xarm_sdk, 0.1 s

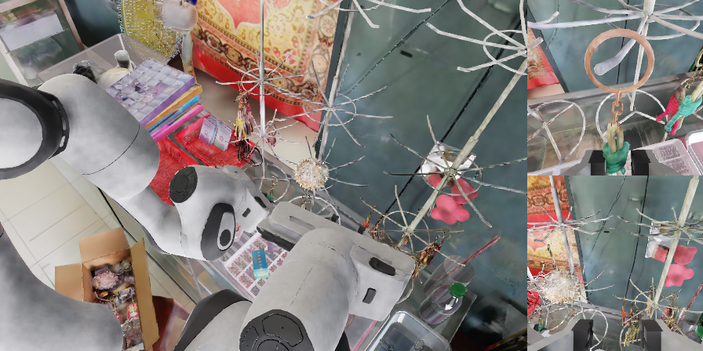R 437 88 415, 83 19 -53, 23 -97 1, 34. L 518 322 169, 65 -15 -74, -22 -98 0, 17. Camera 147 -3 888, 46 42 -78, 68 -74 0
right.set_servo_cartesian([437.1, 88.2, 415.2, 179.3, -58.1, 14.0])
right.set_gripper_position(371)
left.set_servo_cartesian([518.0, 321.8, 168.9, 179.8, -42.1, -12.4])
left.set_gripper_position(185)

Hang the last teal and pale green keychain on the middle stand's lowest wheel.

right.set_servo_cartesian([437.1, 88.2, 415.4, 179.2, -58.1, 14.2])
right.set_gripper_position(367)
left.set_servo_cartesian([531.7, 318.9, 164.6, 180.1, -43.1, -12.7])
left.set_gripper_position(144)
